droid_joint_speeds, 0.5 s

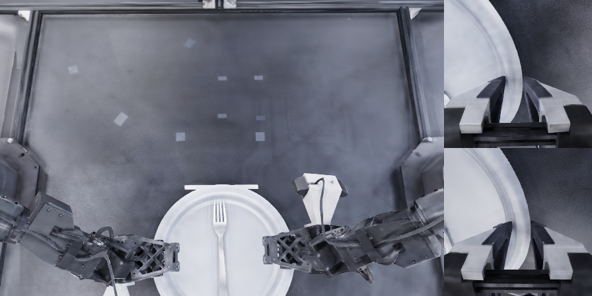R joints 23 6 35 -13 38 124, -125 -125 41, 1 26 -96, 0 -96 -26, 19. L joints -27 6 34 12 36 54, -140 119 46, 0 -27 -96, -3 96 -27, 18. Camera -155 -3 790, 29 0 -96, -1 -100 0

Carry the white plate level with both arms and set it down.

[0.00, 0.07, 0.02, -0.02, -0.09, 0.06, 1.00, 0.00, 0.05, 0.05, 0.01, -0.12, 0.00, 1.00]
